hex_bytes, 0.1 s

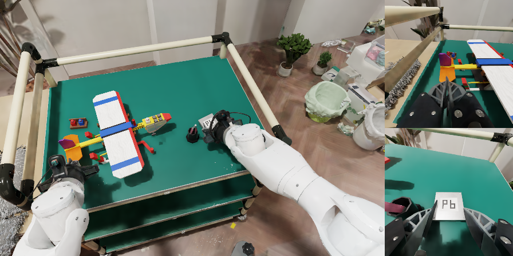R 79 741 538, -34 63 70, 87 -7 48, 61. L -341 658 329, -33 57 75, 92 0 40, 0. Camera 767, 1 82 58, 100 -1 0

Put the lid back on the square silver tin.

7F57FF80E83B7B384AC3A800800800800800800FFF
